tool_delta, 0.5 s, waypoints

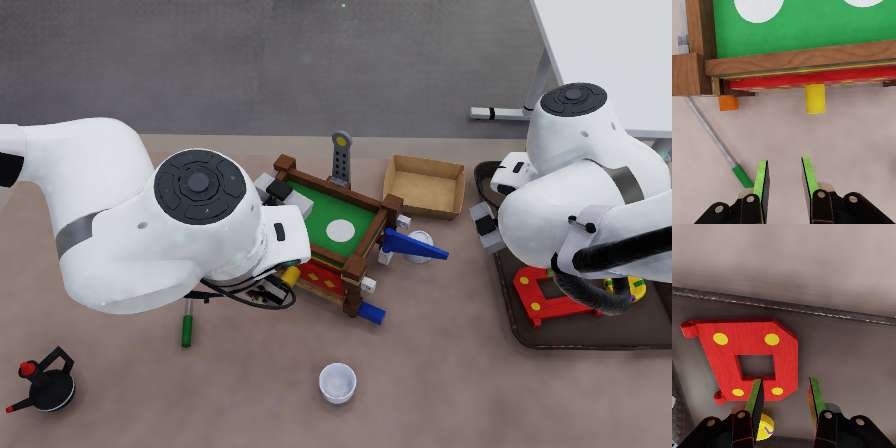R 347 690 484, 26 97 4, -18 0 98, 46. L -126 623 385, -5 95 30, 88 18 -44, 34. Camera 743, 0 78 63, 100 0 0

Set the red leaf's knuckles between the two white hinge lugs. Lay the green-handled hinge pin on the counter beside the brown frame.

R498500496500500500500 L442462530503509459501
